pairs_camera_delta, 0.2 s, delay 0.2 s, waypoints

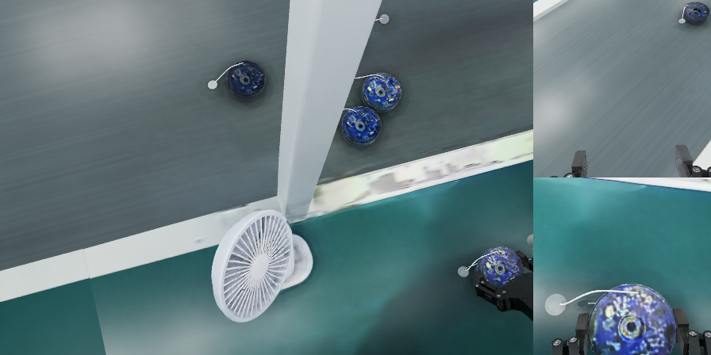R 352 139 988, -26 -38 89, 91 -41 9, 65. L -392 54 853, 37 -58 73, 88 46 -9, 71. Camera 1054, 0 -22 -98

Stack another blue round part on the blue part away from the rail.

R: position x=+3 y=+15 z=+9 rotation rx=-0.3 ry=+0.0 rz=+0.2 grip=-12
